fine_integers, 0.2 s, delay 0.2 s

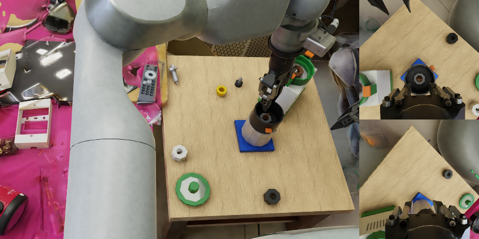R 397 -272 188, 0 34 -94, -66 71 26, 42. L 471 -143 145, -12 -12 -99, -71 71 0, 34. Camera 3 205 869, 50 -16 -85, -9 -99 14
39692,-27161,18785,-10458,27909,4930,4198,47071,-14334,14514,11414,-27562,1012,3381

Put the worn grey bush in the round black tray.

39691,-27192,18800,-10437,27911,4949,4191,46727,-14649,12422,10367,-27932,997,3299
